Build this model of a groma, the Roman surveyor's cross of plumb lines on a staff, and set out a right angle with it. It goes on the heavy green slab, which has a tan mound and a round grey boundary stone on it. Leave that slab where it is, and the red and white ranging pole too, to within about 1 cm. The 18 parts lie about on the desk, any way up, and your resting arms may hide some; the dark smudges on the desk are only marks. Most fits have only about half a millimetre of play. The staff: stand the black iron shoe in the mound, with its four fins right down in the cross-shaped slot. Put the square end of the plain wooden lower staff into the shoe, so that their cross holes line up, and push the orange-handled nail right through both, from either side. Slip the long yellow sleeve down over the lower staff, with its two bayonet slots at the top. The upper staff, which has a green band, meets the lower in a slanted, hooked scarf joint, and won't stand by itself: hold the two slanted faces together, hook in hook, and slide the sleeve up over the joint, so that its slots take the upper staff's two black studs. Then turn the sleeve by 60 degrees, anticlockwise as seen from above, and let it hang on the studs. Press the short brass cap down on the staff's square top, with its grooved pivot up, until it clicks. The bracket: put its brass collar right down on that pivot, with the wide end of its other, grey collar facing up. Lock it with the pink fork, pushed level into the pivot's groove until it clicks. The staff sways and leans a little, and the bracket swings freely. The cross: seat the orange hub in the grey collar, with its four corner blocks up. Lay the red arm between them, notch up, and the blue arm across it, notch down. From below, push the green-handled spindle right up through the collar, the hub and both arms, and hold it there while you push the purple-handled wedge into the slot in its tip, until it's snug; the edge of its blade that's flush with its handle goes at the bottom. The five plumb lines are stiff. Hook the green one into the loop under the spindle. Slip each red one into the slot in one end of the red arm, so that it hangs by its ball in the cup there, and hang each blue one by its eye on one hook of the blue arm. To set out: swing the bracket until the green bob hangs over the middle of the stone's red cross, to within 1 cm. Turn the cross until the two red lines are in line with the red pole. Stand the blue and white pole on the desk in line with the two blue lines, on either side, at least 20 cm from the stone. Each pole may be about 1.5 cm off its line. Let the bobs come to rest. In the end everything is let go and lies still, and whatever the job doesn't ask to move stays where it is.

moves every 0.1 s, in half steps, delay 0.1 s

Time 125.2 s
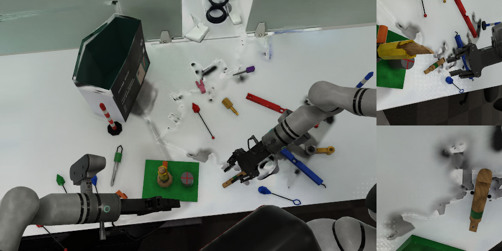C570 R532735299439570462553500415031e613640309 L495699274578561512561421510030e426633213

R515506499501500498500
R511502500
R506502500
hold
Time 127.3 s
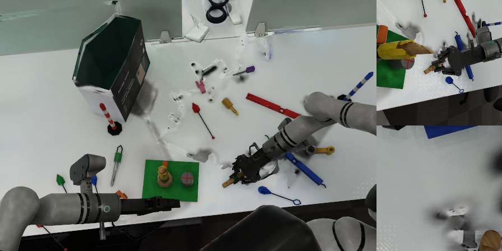C570 R536751300440571462553500415015e607652306 L495699274578561512561421510030e426633213

R501502498500500500486
R501500498500500500486
hold
hold
hold
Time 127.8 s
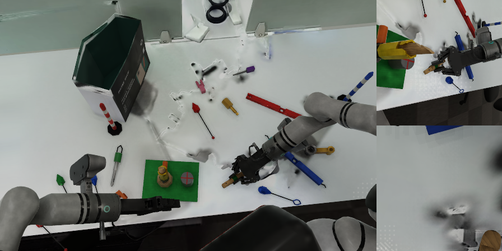C570 R536751300440571462553500415015e607652306 L495699274578561512561421510030e426634214

hold
L501504503512510502495
L503508508525520503495
R500472500 L507508509526522504500
R500440500 L508508507525520503500
R502448505 L504506506516514502500
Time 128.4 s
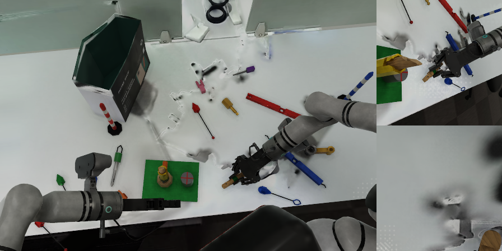C570 R535747299440570462553499415015e609649306 L496701275578561512562423488026e427636215

R501452503502506505490 L502506505515514501500
R492438493503512510490 L503508508521518501500
R491446495503510510490 L506506507516514502500
R488454493505516515490 L506506507518518503500
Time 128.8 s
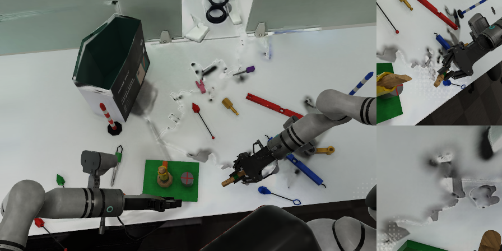C570 R534736297435568465549503413015e618641305 L496702276579561511561426471026e429638217

R478452485506524519490 L505508508526524504500
R477452476502526522490 L509508510528524504500
R477454483504526523490e551522410 L507508509526524504500
R476456478504528523490e545528399 L507508511527524502500
